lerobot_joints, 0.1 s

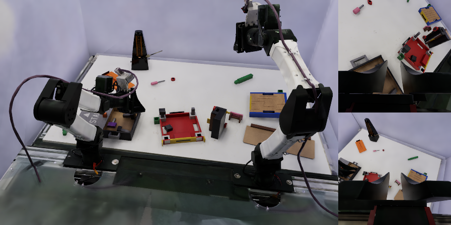R joints 15 66 79 -36 -9 -4, 329 -191 346, 84 39 -37, 43 -90 1, 34. L joints -5 57 10 21 35 -6, 252 182 76, 68 -64 -36, -54 -77 34, 39. Camera -714 -79 863, 77 11 -63, 14 -99 0
{"right_j1.pos": 15.2, "right_j2.pos": 65.7, "right_j3.pos": 78.9, "right_j4.pos": -35.5, "right_j5.pos": -9.5, "right_j6.pos": -4.3, "right_grip.pos": 38, "left_j1.pos": -5.2, "left_j2.pos": 57.3, "left_j3.pos": 10.3, "left_j4.pos": 21.0, "left_j5.pos": 35.3, "left_j6.pos": -6.4, "left_grip.pos": 43}

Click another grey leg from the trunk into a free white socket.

{"right_j1.pos": 15.2, "right_j2.pos": 65.7, "right_j3.pos": 78.9, "right_j4.pos": -35.5, "right_j5.pos": -9.5, "right_j6.pos": -4.3, "right_grip.pos": 38, "left_j1.pos": -9.0, "left_j2.pos": 51.6, "left_j3.pos": 13.7, "left_j4.pos": 10.8, "left_j5.pos": 22.3, "left_j6.pos": -18.8, "left_grip.pos": 43}
